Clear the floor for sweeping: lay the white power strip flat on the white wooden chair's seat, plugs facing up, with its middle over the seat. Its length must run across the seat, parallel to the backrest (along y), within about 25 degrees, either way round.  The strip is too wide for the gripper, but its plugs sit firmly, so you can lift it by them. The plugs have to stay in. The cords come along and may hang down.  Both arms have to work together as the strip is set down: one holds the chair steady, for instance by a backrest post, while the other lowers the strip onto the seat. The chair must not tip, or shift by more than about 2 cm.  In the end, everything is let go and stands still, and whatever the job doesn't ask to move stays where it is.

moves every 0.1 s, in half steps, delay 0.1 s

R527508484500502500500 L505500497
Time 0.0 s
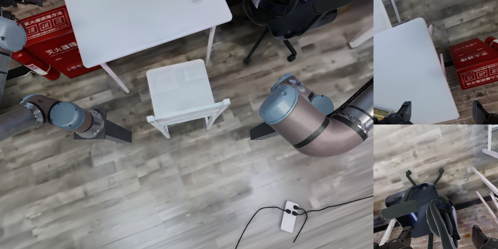C581 R651668395499588548400499500087 L354671393500589546400500500088

R555516470498506500500 L511500494498504500500
R605534433498512500500 L522502485498508500500
R646550403496516499500 L534504479496512499500
R671566373494522501500 L550506467494516501500
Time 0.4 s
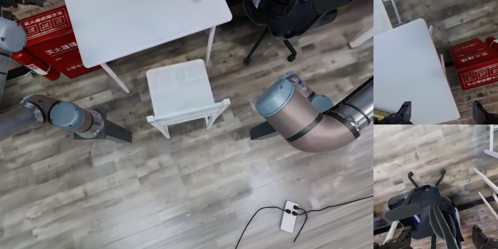C581 R658670392500588548400499502087 L355671392500589545400500501088

R685576352494526501500 L563508459494520501500
R681584334492530501500 L577510449492524501500
R675590322492532501500 L586512440490528500500
R663596310492534501500 L593514435490530502500
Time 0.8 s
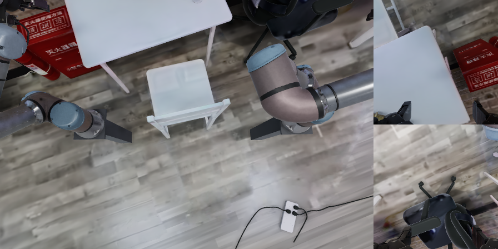C581 R680678375504589545401499512087 L362672388504590543400500509088

R652602303491536503500 L596514430490532502500
R637610294491540503500 L598516428490534502500
R626618289491540503500 L598516426490534502500
R612626284489542504500 L597516424490534502500
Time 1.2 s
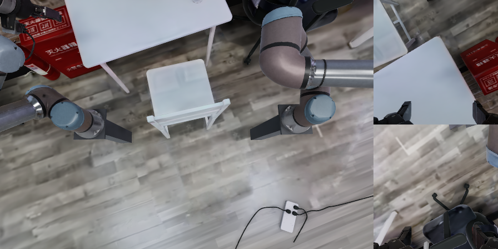C581 R699691352510591540404499527087 L373673380508592538402500522088

R602632281489544504500 L597518424489534504500
R588638281489546506500 L595518423489534504500
R580644280489546506500 L595520423489534504500
R568650280489548506500 L593520421489534504500
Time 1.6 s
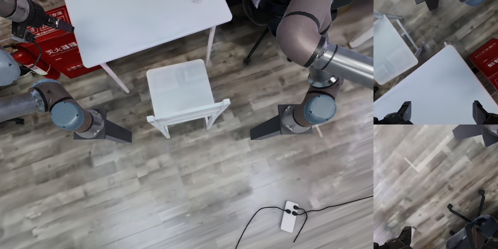C581 R712706327515593534410499544087 L385675371512594532407500536088

R560654281489548506500 L593520421489534504500
R549660283489550506500 L591520419489532506500
R543664284489550508500 L591522419491532507500
R535668287489550508500 L590522417491532507500
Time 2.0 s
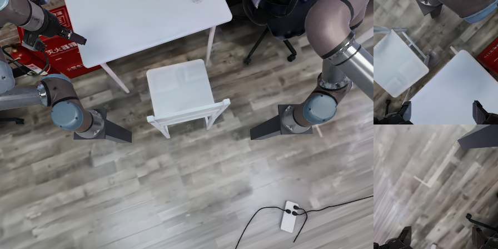C581 R720724300519595526421499561087 L397678362515595526412500548088

R528670288490552511500 L590522417491534507500
R520674291490552511500 L588524416491534507500
R514676292492552511500 L588524416491534507500
R507680295492552511500 L586526414491534509500
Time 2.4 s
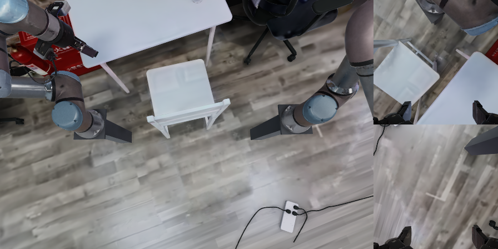C581 R725744275520596518436499576087 L407680352515597520420500560088

R501684296492552511500 L586526414491534509500
R494686299492552511500 L586528412493534509500
R490690302492552513500 L584528412493534509500
R486690304494552513500 L585528410493534509500
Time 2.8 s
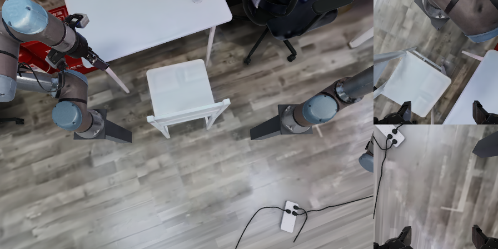C581 R726766250518598511453499588087 L418683342515598515429500571088

R481692305494550513500 L583530409493534509500
R477696308496550514500 L581530409493534509500
R473698310496548512500 L581530409493534509500
R466700315496548512500 L579532407493534509500
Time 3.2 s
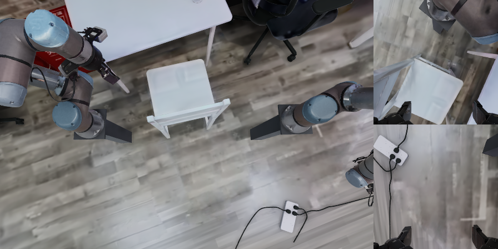C581 R724789226514599505473499596087 L428687331513599510440500580088

R463702316496546512500 L579532407493534509500
R459704322498546512500 L577532407494534511500
R454708323498544512500 L575534406494534511500
R451710329500542512500 L575534406494534511500
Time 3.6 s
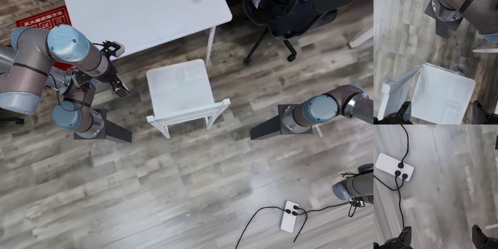C581 R720812204510599501492500600087 L437690320510599505452500588088

R449712332500540510500 L575532404495534509500
R446716338500538510500 L571532408497532510500
R445718342500538510500 L569530409497530510500
R444724348500534510500 L561528416497528510500
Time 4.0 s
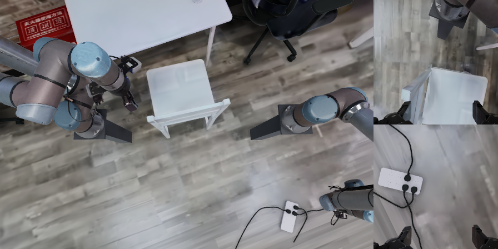C581 R714837184506600500509499600087 L446694309506600502464500593088

R444726354501534508500 L554526423497526508500
R446732364501530508500 L547524432497524508500
R447738372501528506500 L541522442497520506500
R454732392501520506500 L534518453499516506500
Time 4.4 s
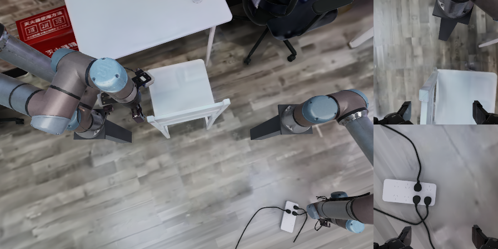C581 R708864165502600500523500597087 L453698300502600501474500597088

R460726407501514504500 L528514460499514504500
R468694430502508502500 L521510471500510502500
R477664450 L516506478500508502500
R484614469 L510504485
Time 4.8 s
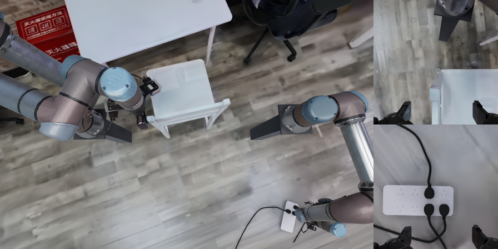C581 R703890153500600500530500596087 L456700296500600500480500598088

R490572484 L505502491
R495540493 L503500492
R496520497 L503498496
R498510500 L503498496
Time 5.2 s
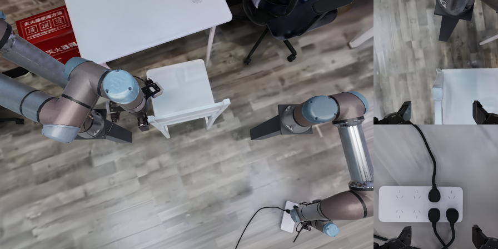C581 R702901151500600500530500595087 L457700294500600500482500598088

R498506500
hold
hold
hold
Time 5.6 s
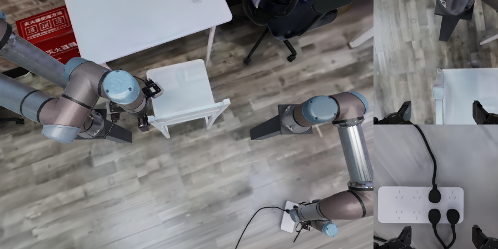C581 R702902150500600501530499595087 L457700294500600500482500598087

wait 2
R502516502 L500522500
R503532505 L502544500
R505566509 L502582500500496500500
R506596513 L502614500
R508614515 L502628500
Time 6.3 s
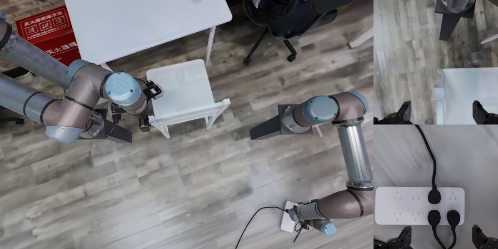C581 R702906151500600501530499595087 L458704294500600500482500598087

R508622515 L502634502500494500500
R506612511 L500618502
R505600509 L500600502
R503578507 L498572502500498500460
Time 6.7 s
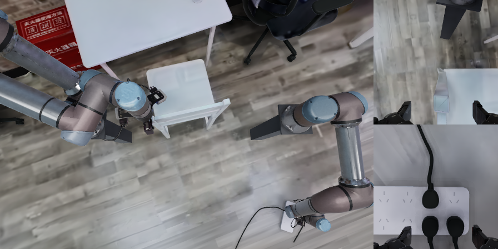C581 R702920152500600501530499595087 L458719293500600500480500598087

R503560505 L498552502500500500460
R502540502 L498532502500500500460
R502526502 L498520502
R502514500 L498512502500500502460
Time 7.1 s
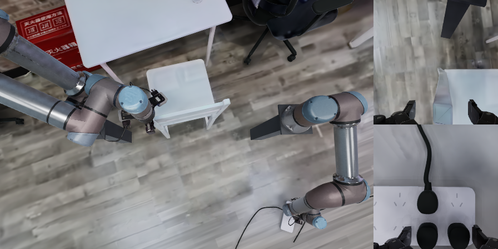C581 R703928153500600501530499595087 L458726294500600500480500598070

R502508500 L498506502500500502460
R502502500498500500460 L498504502500500502460
R502498500498500500460 L500502502500500500460
R502498500498500500460 L500502502500500500460
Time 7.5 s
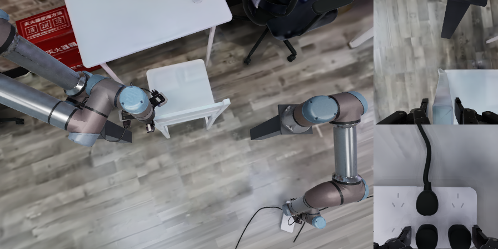C581 R703929153500600500530500595087 L458727294500600500480500598035

L500502502500500500471
R502496500500500500460 L498500500500500500471
R500498500500500500460 L498500500500500500471
R500498500500500500460
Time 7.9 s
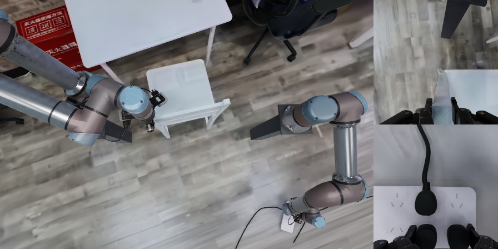C581 R703929153500600500530500595074 L458727294500600500480500598029

R500486500
R500474500
R500442502
R498412498
R492370497
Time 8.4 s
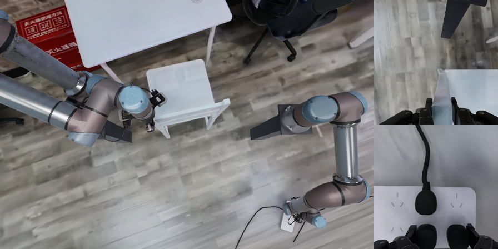C581 R702927154500600500530500595074 L458727294500600500480500598029

R488340500
R479308505500504500490
R470286510
R463272515500508500490
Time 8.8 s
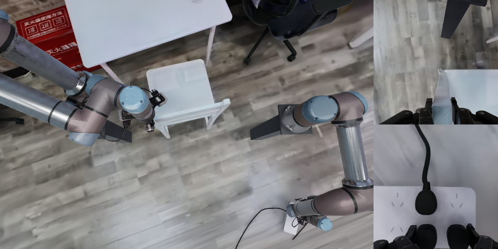C581 R701910155500600500530500595074 L458727294500600500480500598029

R457264520500512500490
R452262525498514500490
R447260528498516500490
R443262532498518500490
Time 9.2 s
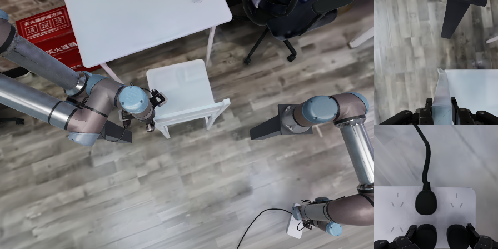C581 R697883157500600501534499594074 L458727294500600500480500598029

R438262535498518500490
R433264538498520500490
R431266540500520500490
R429270544500520500490
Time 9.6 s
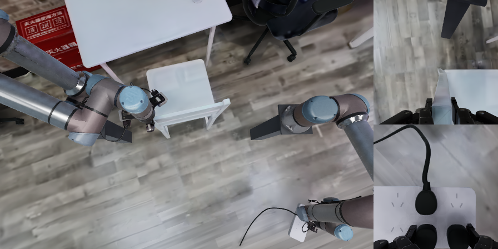C581 R689855161500600500541500591074 L458727294500600500480500598029

R426270547500522500490
R423272551500522500490
R419274554500524500490
R416278558498524500490
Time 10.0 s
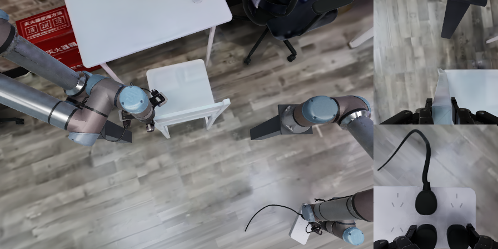C581 R681828166500600501549499587074 L458727294500600500480500598029

R414280562498526500490
R409282565498526500490
R407284569500526500490
R402288574500526500490
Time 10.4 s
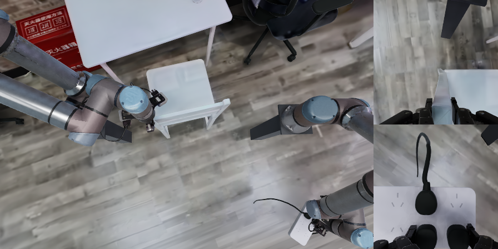C581 R670801173500600500558500582074 L458727294500600500480500598029

R399292578500526500490
R396296583500526500490
R394300587500528500490
R391304592500528500490
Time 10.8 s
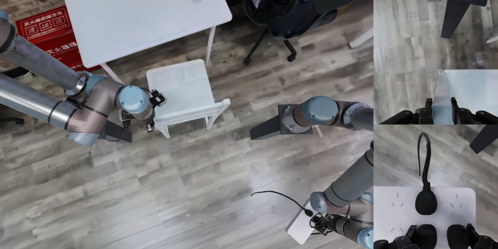C581 R658776181500600501566499575074 L458727294500600500480500598029

R388308598498528500490
R383314603498528500490
R382318609498526500490
R379326615500526500490
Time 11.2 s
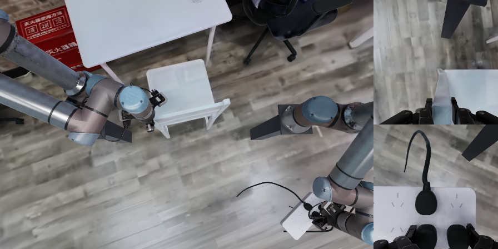C581 R645753192500600500575500567074 L458727294500600500480500598029

R378330621500526500490
R375336627500526502490
R375340631500526502490
R374348638500526502490
